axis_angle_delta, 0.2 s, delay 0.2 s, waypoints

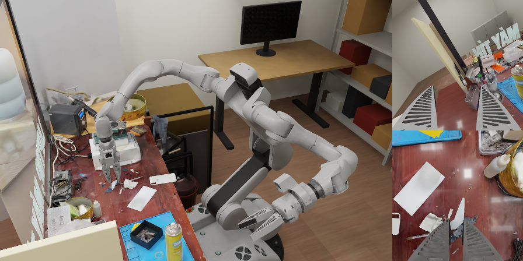R 582 -252 79, 1 10 -99, 97 -25 -2, 28. L 400 555 410, 95 -11 -29, -25 -82 -52, 99. Base. Camera 911 1076 1275, -43 -70 -56, -85 52 0

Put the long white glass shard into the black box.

right position: 1.3 9.0 1.0; rotation: 0.68 -0.13 0.72 5.7; gripper: 2.6
left position: 0.1 0.0 -0.1; rotation: -0.44 0.85 0.28 0.4; gripper: 10.0
base: 0.0 0.0 0.0
